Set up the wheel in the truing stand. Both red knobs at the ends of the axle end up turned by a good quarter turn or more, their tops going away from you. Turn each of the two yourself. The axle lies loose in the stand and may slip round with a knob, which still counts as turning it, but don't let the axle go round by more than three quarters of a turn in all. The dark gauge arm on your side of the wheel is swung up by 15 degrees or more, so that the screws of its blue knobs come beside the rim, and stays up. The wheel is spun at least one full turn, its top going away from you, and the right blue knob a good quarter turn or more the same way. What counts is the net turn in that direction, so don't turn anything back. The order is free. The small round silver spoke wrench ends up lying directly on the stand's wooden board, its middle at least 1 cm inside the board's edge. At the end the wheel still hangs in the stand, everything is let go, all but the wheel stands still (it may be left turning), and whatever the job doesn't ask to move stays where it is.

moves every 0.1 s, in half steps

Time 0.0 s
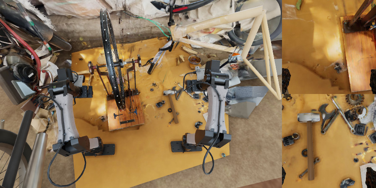C558 R577675364494589546600502509094 L412673355496587548600502503094

R489488519516504500460 L500490514514498502460
R479476536533508498460 L498478528528496506460
R466464546549510498474 L497466538541494509474
R458444547561514500494 L499452542551492511494
R448434546568514503500 L501446538557492511500
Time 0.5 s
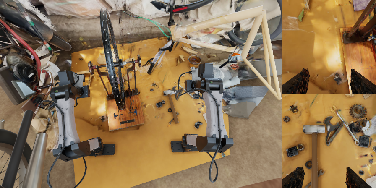C558 R571676368493583556600501510051 L413672357495581558600503504050

R440432545570514507500 L500446534559490512500
R461444537554514507500 L496454528545490510500
R461440539555514509500 L496452528547490508500
R453436538561514510500 L496450530549488508500
R460446529551512509500 L497460522541490507500
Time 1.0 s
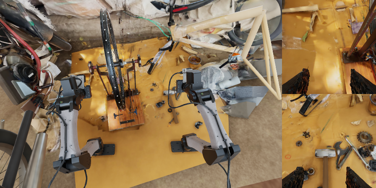C558 R556672373491562578599500512050 L415669360489563577599506508050

R456436527555512511500 L499450522545490508500
R454426530561514514500 L497442524552488507500
R463436523553512513500 L497454520544490506500
R454436524555510515500 L498446518548490506500
R452430526558512518500 L497438520554490507500
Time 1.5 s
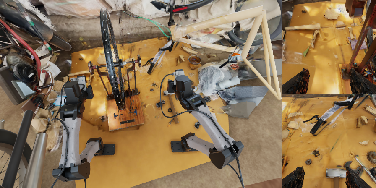C558 R545670376489545589599499513050 L416667362486548587599507512050

R459436521552510517500 L500446516546490504500
R453434518554508519500 L500440514550490504500
R449430520558508522500 L500432514558488505500
R439436518560508520500 L502436512562488504500
R431442517560506518500 L503428510566488505500
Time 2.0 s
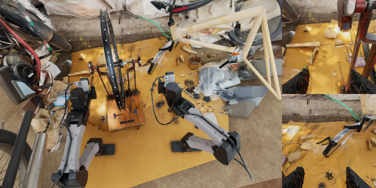C558 R528667379483518597598501517050 L419665365484524596599508515050

R441438517560506518500 L501420510570488503500
R448432513560506518500 L501418508570488503500
R451424508560504520500 L501422504570488503500
R449422503560502520500 L504422502568488503500
R446422499562500520500 L502422496568490503500
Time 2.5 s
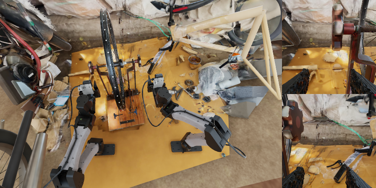C558 R513664384479490597598500521050 L422663368482494598598505519050

R444424497562498520500 L503422494566490503500
R443436501558498516500 L505426495562494504500
R441440502557496513500 L510436499558498505500
R447438517553496513500 L507438505552500507500
R452436528549492512500 L509436511548504506500
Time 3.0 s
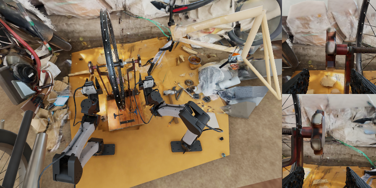C558 R501665389478469593598496522050 L424659372481471594598503520050

R467436538541494511500 L501436522544504506500
R478442542535494509500 L499444526537504507500
R492450533527496508500 L496446514533502506500
R495460524522496505500 L494444511528500506500
R494470517516498502500 L495440509526500505500
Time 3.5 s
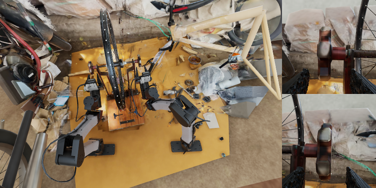C558 R495659397478454586597497523050 L425660380483461591598503519050

R494476517514498502500 L492448515522500505500
R496480518512500500500 L492460515516500504500
R496484516510500499500 L494466511514500504500
R496482514510500499500 L495464509514500504500
R497482510510498501500 L498462504514500504500
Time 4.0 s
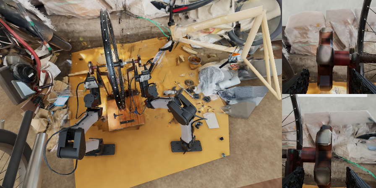C558 R495659400479452585597497522050 L423660384483460590598503520050

R499486506506500501500 L496468501512498504500
R500492502504502501500 L496474498508496501500
R500494502502502500500 L494480499506496501500
R502494502 L494480499506496501500
R502494502 L496480499506496501500
R500494502 L496478499506496501500
R500494502 L496480499506498501500
R502494502 L496480499506496501500
R500494502 L496480499506496501500
R500494502 L496480499
R500494502 L494480499506496501500
R502494502 L494480499506496501500
R502494502 L496480499506496501500
R502494502 L496478499506496501500
R500494502 L496480499506496501500
R500494502 L494478499506496501500
R500494502 L494480499506496501500
R500494502 L494480499506496501500
R502494502 L496478499506496501500
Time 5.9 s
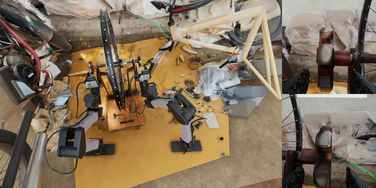C558 R495658400479452585597497522050 L423660385483459590598503520049

L496480499506496501500
L496480499506496501500
L494480499506496501500
L494480499506496501500
L494478499506496501500
L496480499506496501500
L496480499506496501500
